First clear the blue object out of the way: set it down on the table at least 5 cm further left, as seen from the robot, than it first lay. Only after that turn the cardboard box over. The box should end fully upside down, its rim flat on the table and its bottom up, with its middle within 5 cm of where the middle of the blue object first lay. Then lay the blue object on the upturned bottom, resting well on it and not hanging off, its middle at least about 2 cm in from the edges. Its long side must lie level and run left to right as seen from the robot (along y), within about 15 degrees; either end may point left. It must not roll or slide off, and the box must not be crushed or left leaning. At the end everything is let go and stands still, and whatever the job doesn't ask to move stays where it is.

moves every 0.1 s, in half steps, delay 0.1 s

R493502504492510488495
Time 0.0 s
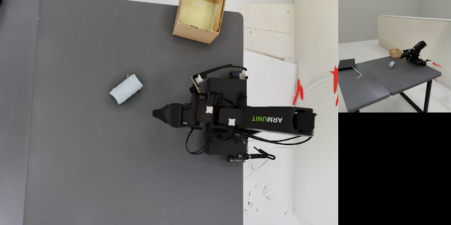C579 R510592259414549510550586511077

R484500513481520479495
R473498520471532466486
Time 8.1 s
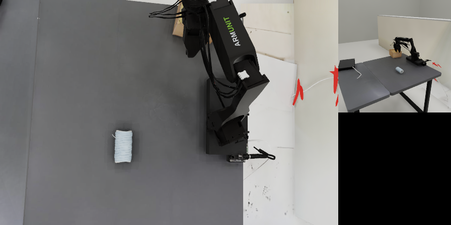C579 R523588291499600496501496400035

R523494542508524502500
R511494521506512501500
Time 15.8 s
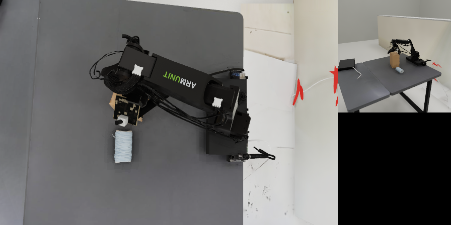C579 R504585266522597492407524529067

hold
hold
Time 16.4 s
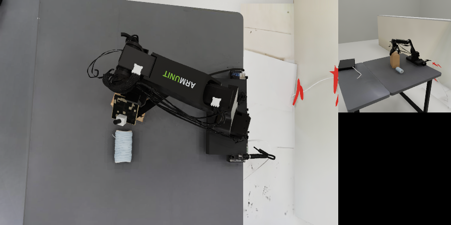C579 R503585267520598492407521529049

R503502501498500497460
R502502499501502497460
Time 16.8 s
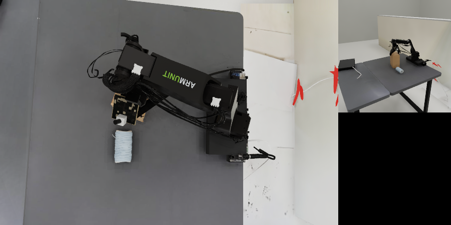C579 R504585266520598492407522529049

R492476503513500542490
R486484504519500559490
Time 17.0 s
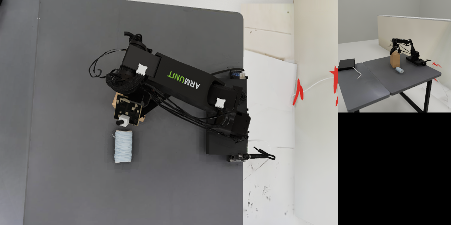C579 R504583266513599495405514529049

R486498504519500559490
R488506503518500557490
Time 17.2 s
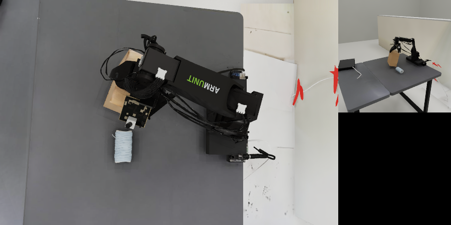C579 R502581267497600500405497530049

R489512505519500559490
R489516505519500559490
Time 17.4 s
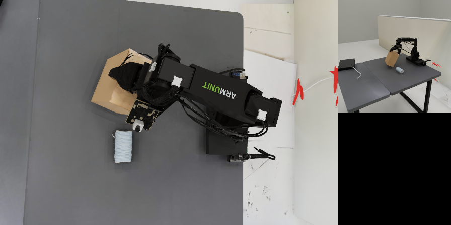C579 R500583267470595509409469529049

R489522502519500559490
R491524504519500559490
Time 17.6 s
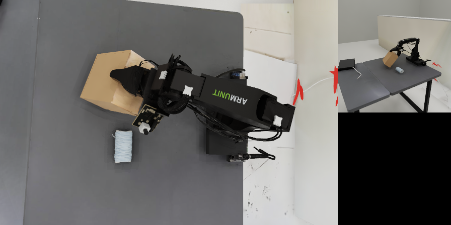C579 R499585268451586515418449526049

R497530502519500555490
R500536500517500551490
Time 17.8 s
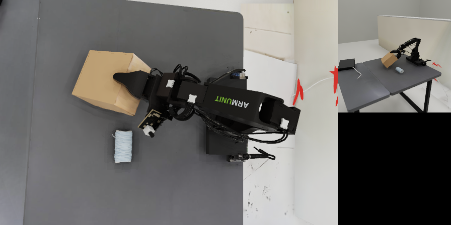C579 R498588268434572521431431522049

R500538500512502540490
R502540499511500531490
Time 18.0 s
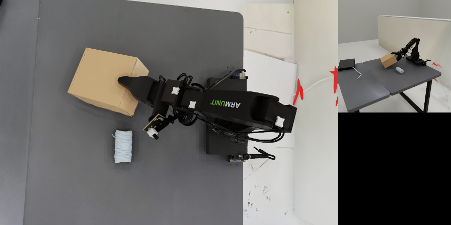C579 R498591268423558524444419518049

R503528501509500521490
R503518501504500509490
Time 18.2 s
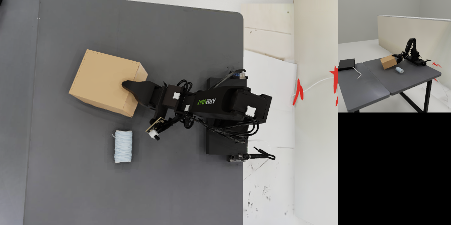C579 R498595268417548526454412515049

R500508500
hold
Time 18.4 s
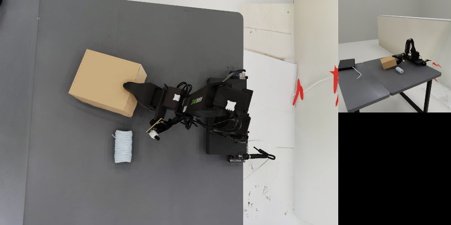C579 R497596268414544527458410513049

hold
hold
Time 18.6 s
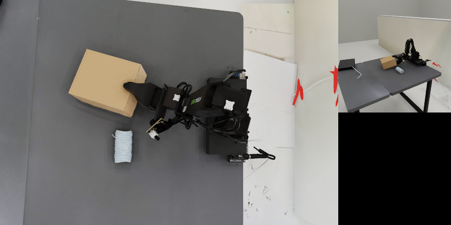C579 R497596268414544527458410513049

R503502501499500498514
R502502499499500498511
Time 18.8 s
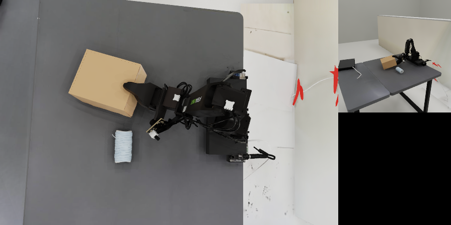C579 R497596268414544527458410513049

R500500500500500500510
R497496502501500504505
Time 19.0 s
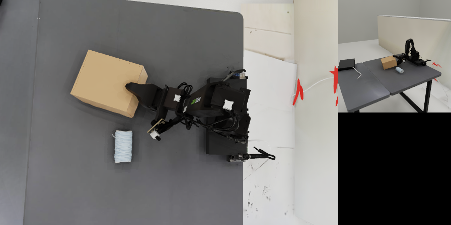C579 R498597268416547527455412514055

R498496501
R498496501
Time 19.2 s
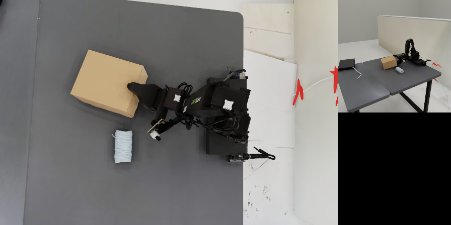C579 R498597268416547527455412514058

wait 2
R497502499496500491500
R498504501493500478500
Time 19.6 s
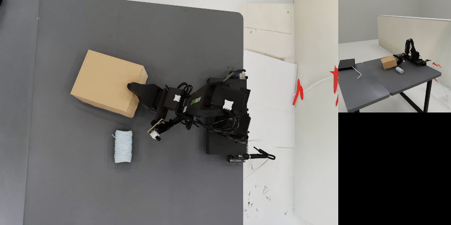C579 R498597268417550526452413515058

R498502501490500470506
R502506499487500461506
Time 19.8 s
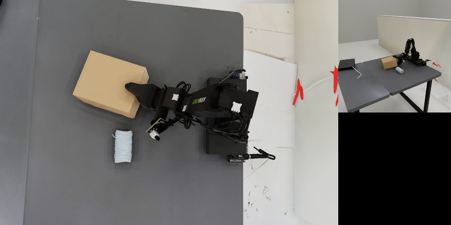C579 R499599268424560524443420518058

R508506497486500457508
R512506497486500457505
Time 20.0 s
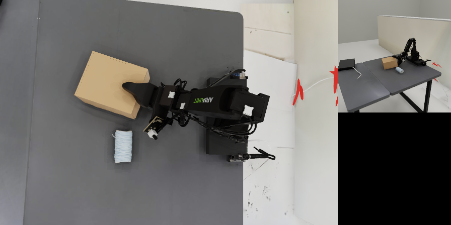C579 R500600267436574520430433522062

R516506495486500457506
R520504494485500459500
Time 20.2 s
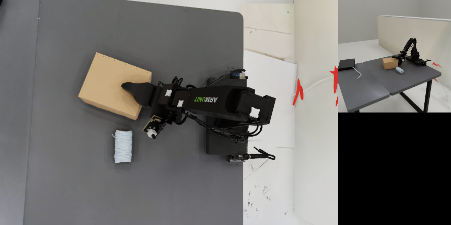C579 R502601267450585515418448526066

R517500494491500472500
R511498495494500483500
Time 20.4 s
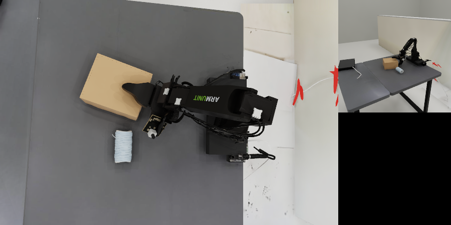C579 R504602266463592511412461528068

R506498498497500492500
hold
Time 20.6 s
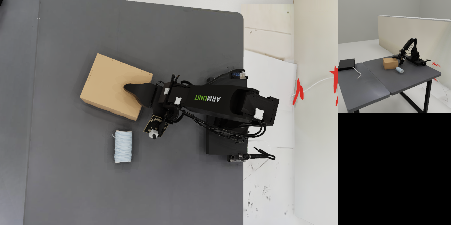C579 R506602266469595509410467528069

hold
hold
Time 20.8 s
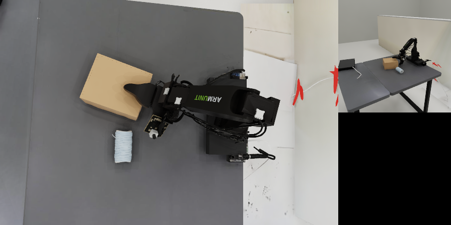C579 R506602266469595509410467528069

R494484487496494493500
R489472476492490484500
R472470449491472479485
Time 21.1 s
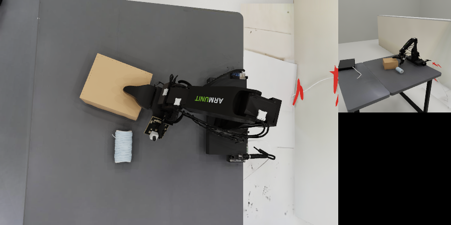C579 R506600264475597506407474526069

R463476424494458473485
R462482422497460473478
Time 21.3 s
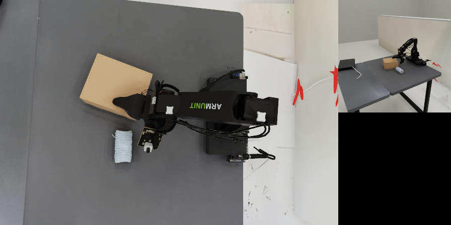C579 R503597258483599500402484515064

R462484427501468480484
R472488446503480486490
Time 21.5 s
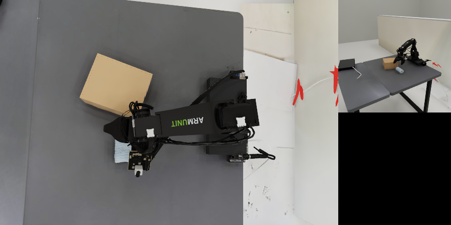C579 R500596250495600499400495501052

R480488465501490494495
R489494483
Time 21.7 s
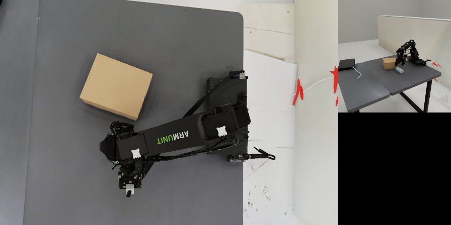C579 R497595245500600500400500495046

R494498494
hold
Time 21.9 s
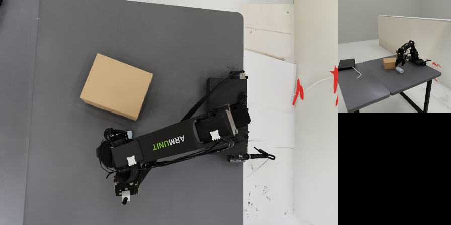C579 R496594243500600500400500494045

hold
hold
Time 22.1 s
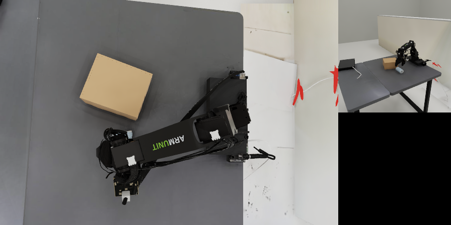C579 R496594243499600500400499494045

R502516499
R500528500
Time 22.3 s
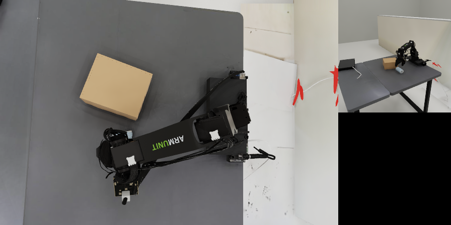C579 R496595243499600500400499494045

R500536500
R503538501
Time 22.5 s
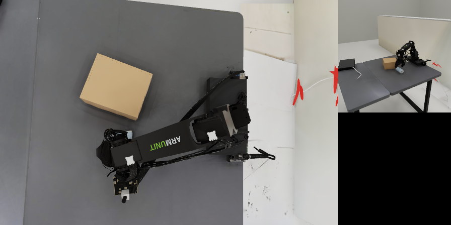C579 R496597243499600500400499494045

R503528501
R503520501
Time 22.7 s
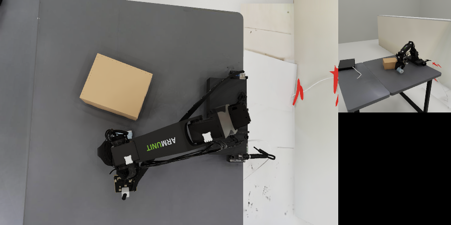C579 R496601243499600500400499494045

R500510500502500499460
R503504501501500497460
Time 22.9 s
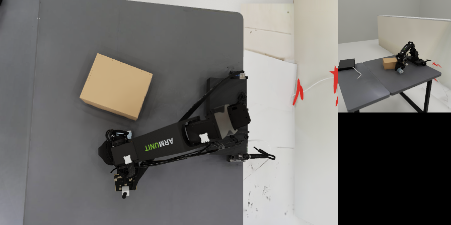C579 R496602243500600500400500494042

R503502501500500500463
R502502499500500500480
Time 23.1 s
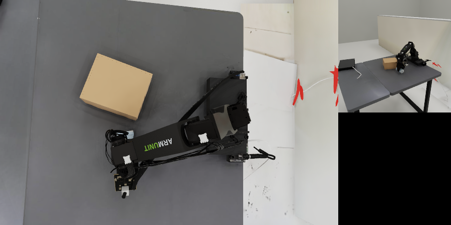C579 R496602243500600500400500494021

R502502499500500500481
R501502502500500500481
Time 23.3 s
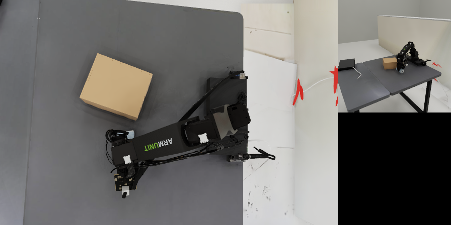C579 R496602243500600500400500494020

R500502500500500500481
hold
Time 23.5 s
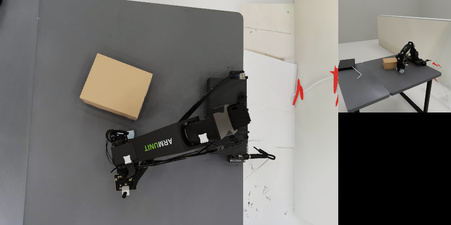C579 R496603243500600500400500494020

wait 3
R501482502
R501464502500496500490
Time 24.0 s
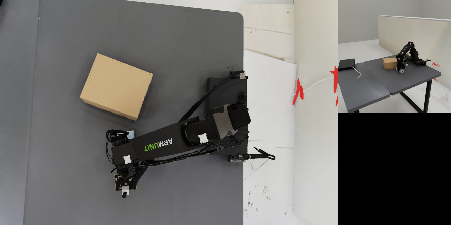C579 R496603243501600500400501494020

R495438508
R488418515499496506490
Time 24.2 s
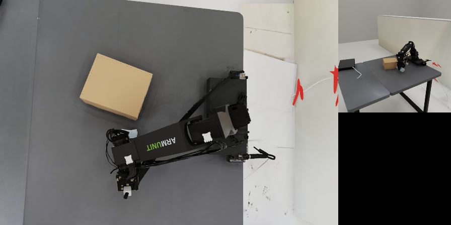C579 R497599244505600502400505494020

R482418538497502509490
R480426558497508509490
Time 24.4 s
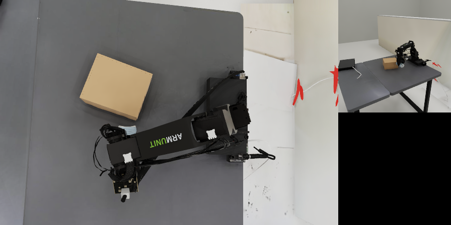C579 R497591246505600501400506493020

R483460569498512508490
R483488573498514508490
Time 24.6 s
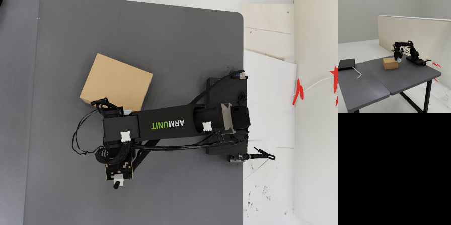C579 R495585252502600500400502496020

R488510563499512503490
R488518551499508503490
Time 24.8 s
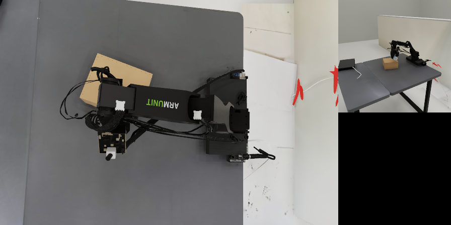C579 R493585260502600499400502501020

R490520540
R492518532
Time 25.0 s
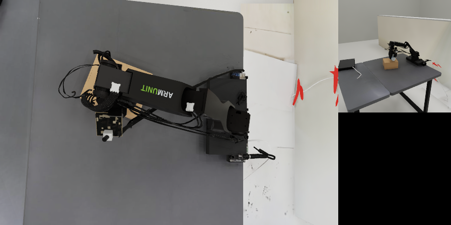C579 R493587264503600499400503503020

R494514520501496504490
R497512514
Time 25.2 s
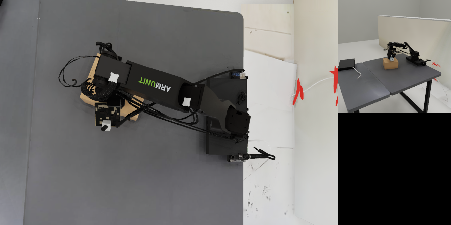C579 R491589267501600499400501503020

R500506507
R501504504
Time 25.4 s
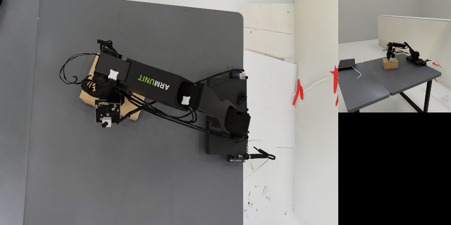C579 R491590268499600499400499502020

R502502503
R502502503
